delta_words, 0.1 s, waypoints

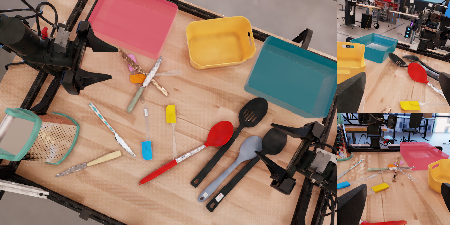R 238 520 20, -83 13 54, 54 -6 84, 70. L -143 502 209, 99 8 -12, -11 -18 -98, 71. Camera 700, 0 99 17, 100 0 0

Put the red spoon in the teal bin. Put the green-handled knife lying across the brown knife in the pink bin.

R left 22 down 8 away 3 tipnear 14 cw 15 tipleft 2 close 17 L right 12 down 12 away 7 tipnear 6 ccw 7 tipleft 12 close 16
